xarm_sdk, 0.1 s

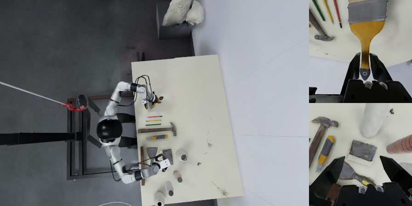R 344 -251 118, 53 18 -83, 31 -95 0, 82. L 342 201 137, 47 -7 -88, -8 99 -12, 21. Camera 283 -45 1360, 3 18 -98, 99 -11 1
right.set_servo_cartesian([344.2, -251.5, 118.2, -179.9, -34.1, 18.0])
right.set_gripper_position(847)
left.set_servo_cartesian([341.7, 201.4, 137.3, -172.5, 27.1, -172.1])
left.set_gripper_position(216)

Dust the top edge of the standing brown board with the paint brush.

right.set_servo_cartesian([344.0, -251.6, 118.0, -179.9, -34.1, 18.1])
right.set_gripper_position(848)
left.set_servo_cartesian([347.6, 199.6, 155.5, -172.3, 30.3, -171.9])
left.set_gripper_position(0)
